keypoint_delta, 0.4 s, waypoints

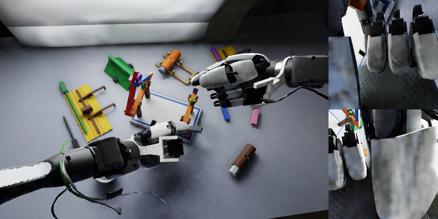R 69 461 258, -95 -28 -10, 30 -86 -41, 25, tips 23 99 80, 27 51 86, 23 74 8, 40 72 -2, 58 70 -13. L 52 653 230, 65 -3 76, 4 100 0, 14, tips 35 -91 68, 36 -56 74, 15 -76 6, 30 -74 -6, 46 -72 -18. Camera 744, 0 92 40, 100 0 0

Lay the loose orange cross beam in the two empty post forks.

R500500500499504502502495498t500500500i500501500 L500500500499509502497488501t500498501i500500500
